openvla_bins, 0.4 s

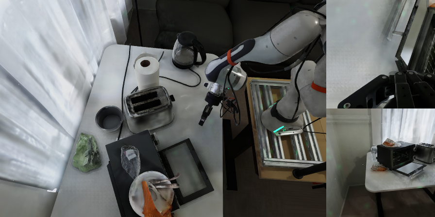R 196 74 1072, -38 88 28, -32 16 -94, 0. Camera 1099, 1 -45 -89

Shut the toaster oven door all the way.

128 140 137 124 127 132 0
